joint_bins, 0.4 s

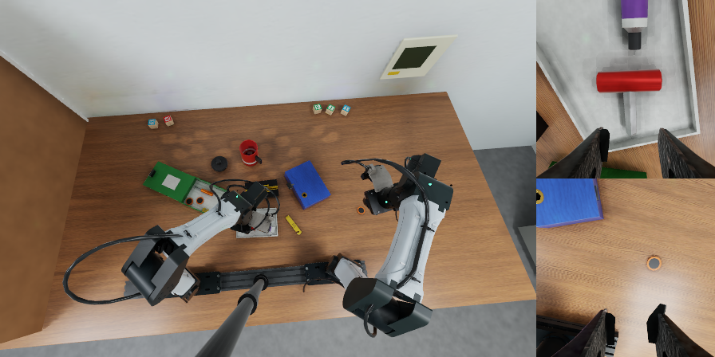R joints -34 74 71 -79 -9 -46, 207 -355 215, 20 5 -98, 21 -98 0, 35. L joints -45 98 56 -48 -1 65, 201 50 51, 0 0 -100, -94 33 0, 41. Camera 55 -27 896, 34 -2 -94, -8 -100 -1

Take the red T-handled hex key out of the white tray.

128 128 128 128 128 128 89 127 131 121 137 128 121 103
